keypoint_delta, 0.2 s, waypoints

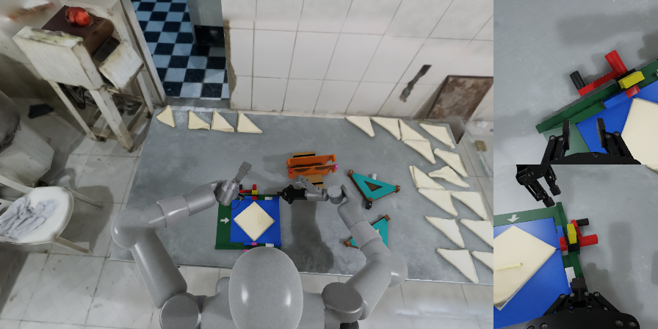R 159 1162 484, -91 38 18, 20 1 98, 0. L -49 1143 479, 10 92 38, 89 9 -45, 35. Camera 1227, 0 87 49, 100 0 0

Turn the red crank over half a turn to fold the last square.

R500501499499499501499499501 L521524516498489533478495503
